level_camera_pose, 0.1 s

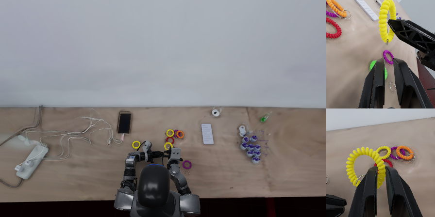R 74 1102 402, -5 34 94, 99 13 0, 9. L 16 1124 373, 96 20 20, 28 -68 -68, 11. Camera 1211, 2 85 52, 100 -2 0
R518776351495534594599513500009 L504781343596520520528432432011

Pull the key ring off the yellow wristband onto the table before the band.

R518775351495534594599512500000 L508781346596520521529435430012
